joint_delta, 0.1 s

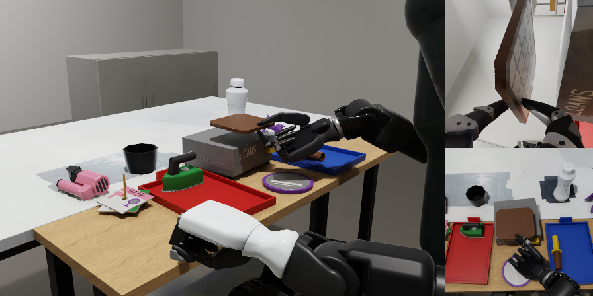R joints -19 -8 36 -21 100 2 -53, 425 30 115, 73 62 29, 22 18 -96, 8, tips 20 77 203, 16 109 200, 3 69 135, -20 76 137, -43 84 138. L joints 29 12 16 -23 79 3 18, 254 395 31, 79 8 -61, 57 24 78, 16, tips 7 94 183, 9 132 180, 20 97 133, 42 104 129, 65 111 125. Camera -164 746 349, 67 -68 -29, -72 -70 0

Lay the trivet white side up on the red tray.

R498503499495498498498492t500500500i500501500 L500500500500500500500504t500500500i500500500
